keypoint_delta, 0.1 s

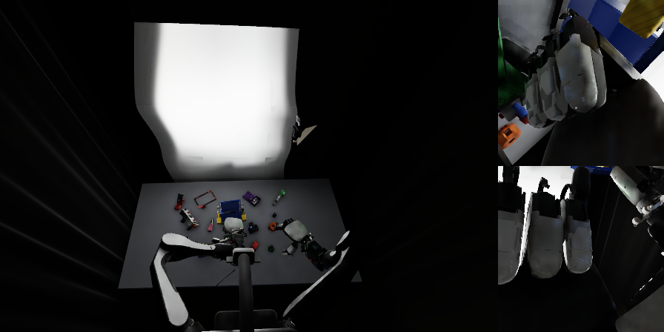R 185 1089 401, -76 65 -5, 30 27 -91, 95, tips 25 138 74, 29 14 84, 25 75 10, 40 75 -2, 55 74 -17. L -47 1175 446, 40 91 6, -15 0 99, 15, tips 35 -93 67, 35 -50 70, 16 -73 11, 30 -72 -4, 44 -72 -18. Camera 1192, 2 79 62, 100 -3 0

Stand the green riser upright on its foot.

L499488501501500484497500513
